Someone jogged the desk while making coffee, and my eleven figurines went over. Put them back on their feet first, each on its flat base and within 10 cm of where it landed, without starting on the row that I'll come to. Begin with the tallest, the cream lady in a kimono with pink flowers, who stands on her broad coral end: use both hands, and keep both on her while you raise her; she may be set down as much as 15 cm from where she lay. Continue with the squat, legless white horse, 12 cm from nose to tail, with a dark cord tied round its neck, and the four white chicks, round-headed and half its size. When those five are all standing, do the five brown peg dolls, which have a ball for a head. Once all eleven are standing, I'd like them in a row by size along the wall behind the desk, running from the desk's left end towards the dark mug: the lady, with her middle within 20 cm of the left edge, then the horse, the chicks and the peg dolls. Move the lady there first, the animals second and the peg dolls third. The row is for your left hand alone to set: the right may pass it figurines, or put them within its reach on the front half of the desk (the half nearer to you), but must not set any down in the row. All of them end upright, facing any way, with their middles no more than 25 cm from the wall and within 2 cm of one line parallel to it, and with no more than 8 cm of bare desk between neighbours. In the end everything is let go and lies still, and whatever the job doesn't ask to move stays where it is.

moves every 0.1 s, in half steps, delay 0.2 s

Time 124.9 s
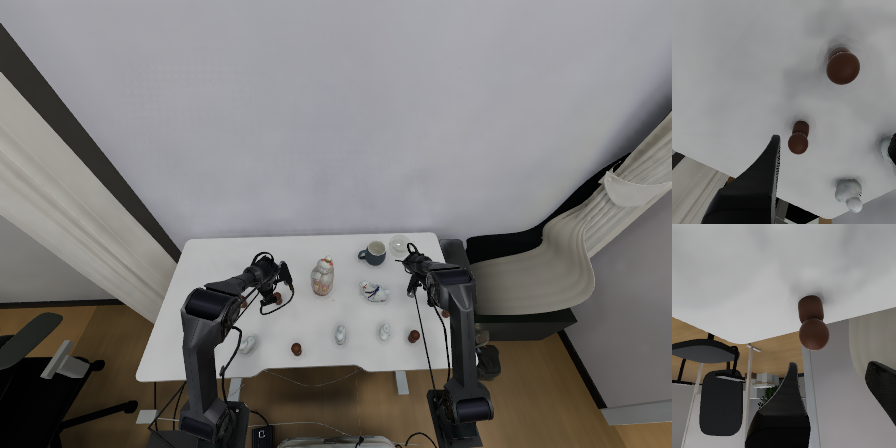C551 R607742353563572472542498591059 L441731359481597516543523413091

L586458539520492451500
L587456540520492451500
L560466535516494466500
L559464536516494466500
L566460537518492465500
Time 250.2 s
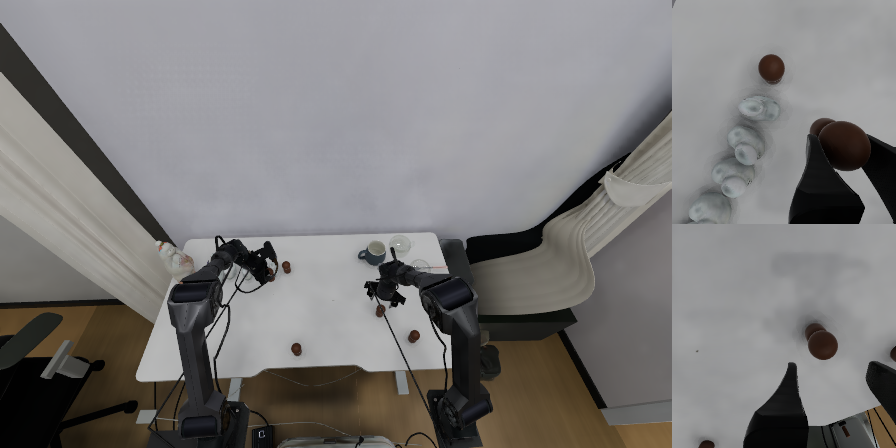C551 R547740349499600500590501456060 L442734376531594513547497412035

L570516538499506501490
L566518537
L565526539500504500490
L564534543500504500490
L555536538501504501490
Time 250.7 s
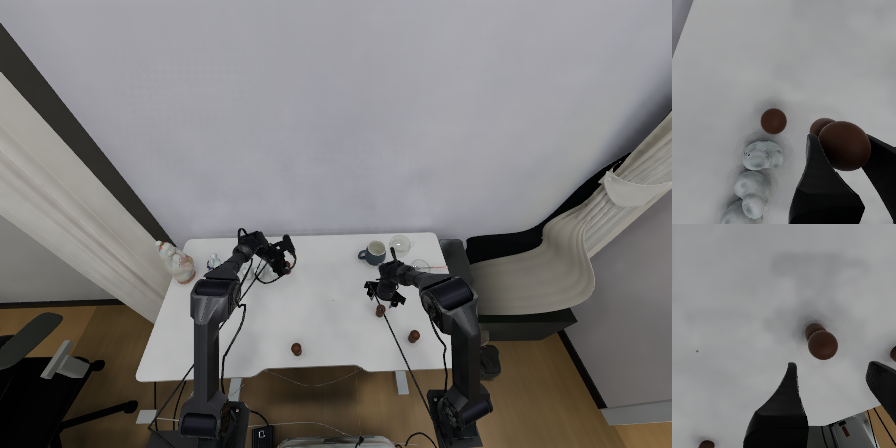C551 R547740349499600500590501456060 L457735384531594513542498409035

L542552537
L532566539501502501490
L513574533
L497576524
L488566516
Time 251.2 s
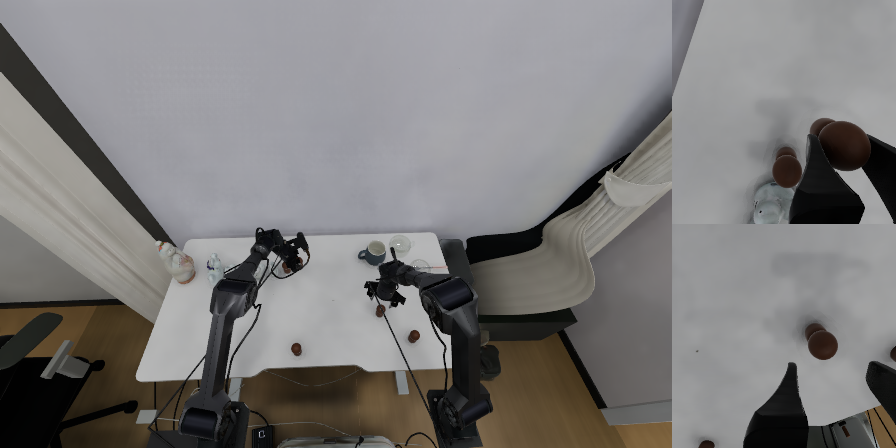C551 R547740349499600500590501456060 L465746393531594514540500408035

L485556514500498500490
L485544511
L484534510503500500490
L486522509
L489514506
